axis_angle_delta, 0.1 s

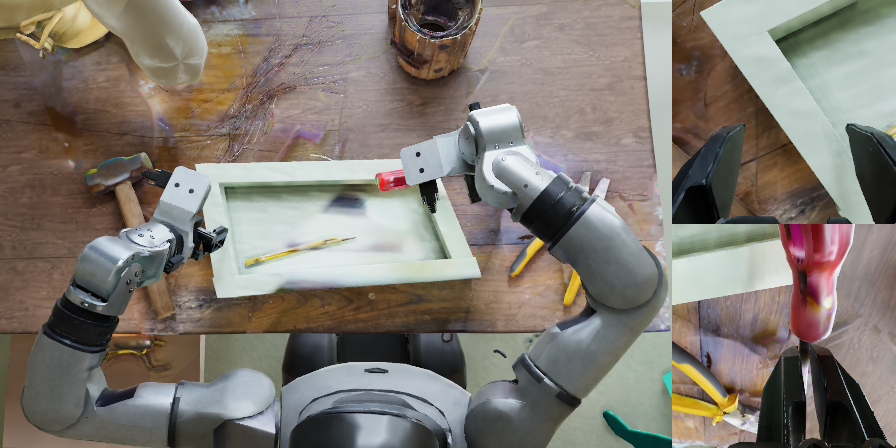R 316 -125 124, 5 -1 -100, 97 24 4, 5. L 233 233 109, 32 -15 -93, -40 -92 0, 56. Camera 145 -1 858, 12 6 -99, 2 -100 -6

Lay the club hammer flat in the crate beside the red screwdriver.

right position: -0.2 1.6 0.1; rotation: 0.16 -0.43 -0.89 0.7; gripper: 0.0
left position: -0.1 1.7 -0.2; rotation: 0.17 0.41 0.89 5.0; gripper: 5.7
